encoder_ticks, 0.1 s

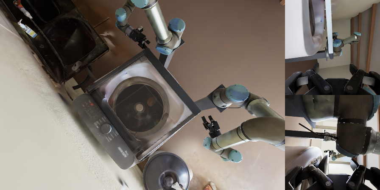R joints 22 -62 125 -62 -79 -93, 216 -336 696, -19 98 3, -5 -4 100, 88. L joints 115 -58 126 -65 -142 -80, 213 319 666, -21 -98 5, -11 7 99, 88. Camera 607 87 1806, -11 -14 -98, -79 61 0
2298,1339,3470,1347,1154,994,88,3358,1389,3485,1305,427,1142,88

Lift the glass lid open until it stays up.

2298,1327,3467,1366,1154,1002,88,3358,1389,3485,1305,427,1142,88
